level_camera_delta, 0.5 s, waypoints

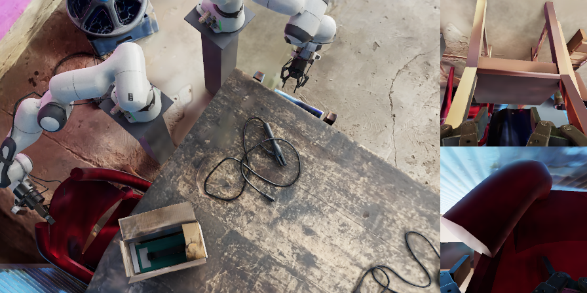R -702 2114 165, 70 10 -71, -9 99 5, 88. L 344 2301 849, -31 62 -72, 92 0 -39, 57. Camera 2015, 0 97 23, 100 0 0

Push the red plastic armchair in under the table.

R521508493501499500500 L500500500500500500499
